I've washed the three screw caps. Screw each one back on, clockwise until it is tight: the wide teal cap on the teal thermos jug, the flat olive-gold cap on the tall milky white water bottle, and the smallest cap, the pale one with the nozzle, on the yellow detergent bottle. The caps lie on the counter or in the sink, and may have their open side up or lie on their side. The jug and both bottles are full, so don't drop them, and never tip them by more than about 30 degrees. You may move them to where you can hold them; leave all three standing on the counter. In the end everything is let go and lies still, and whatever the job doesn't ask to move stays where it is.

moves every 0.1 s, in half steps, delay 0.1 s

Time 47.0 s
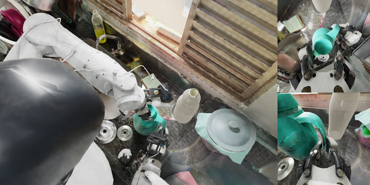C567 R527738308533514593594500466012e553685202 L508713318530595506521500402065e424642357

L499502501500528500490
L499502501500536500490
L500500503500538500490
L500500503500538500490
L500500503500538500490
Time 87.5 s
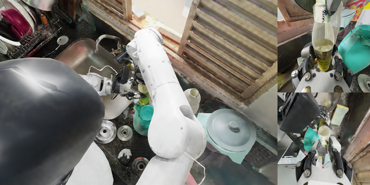C567 R505707347500600500568500574027e521626272 L508727347600500490490499400050e374696337

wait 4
R500500500500508500490
R500502500500516500490
R500506500500526500490
R500508500500534500490
R500508500500546500490
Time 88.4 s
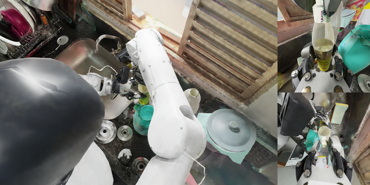C567 R504707347500600500578500563026e521626272 L508727347600500490490499400050e374696337

R501506499499554499490
R501504499499554499490
R500504497499554499490
R499506499500556500490
R500510500500556500490
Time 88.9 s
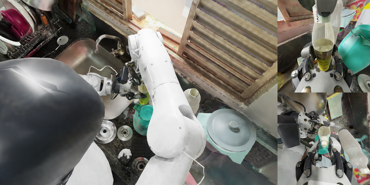C567 R504707347500600501599500512026e520626273 L508727347600500490490499400050e374696337

R499508499500554500490
R499506499499554499490
R500506497497556500490
R499506499499556501490
R499506499499556501490
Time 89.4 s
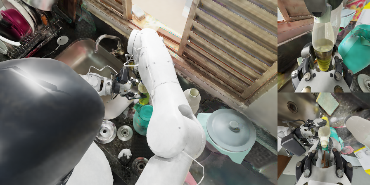C567 R504707347501600500592500462027e520626273 L508727347600500490490500400050e374696337

R497506497500556500490
R497506497499532501490
R494506497499506501490
R494508497
R494508497
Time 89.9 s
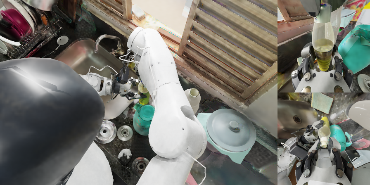C567 R505707347501600501580500440026e521627273 L508727347600500490490499400050e374696337

R500500500
hold
hold
hold
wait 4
R500502500501500499514 L500500500500500500514
